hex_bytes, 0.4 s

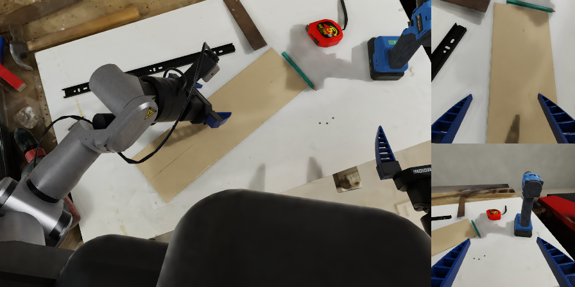R 367 659 167, -13 28 95, 99 0 14, 102. L -9 811 277, 55 79 26, 65 -21 -73, 102. Camera 868, 0 98 21, 100 0 0

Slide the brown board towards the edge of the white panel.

80080080080080080000081586B87A8207C386E000
